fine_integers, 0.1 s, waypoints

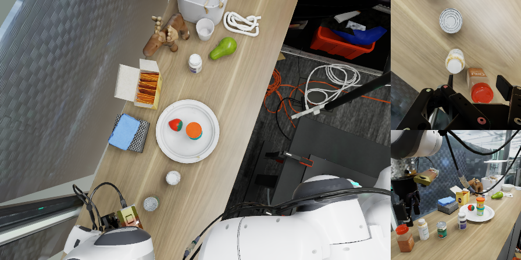R 638 335 127, 0 -3 -100, -70 71 -2, 73. Camera 502 80 1040, 6 -12 -99, -93 -38 -1
63824,33509,12713,11835,-28962,419,7263

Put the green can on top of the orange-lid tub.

60885,27418,11863,11968,-29020,24,7248
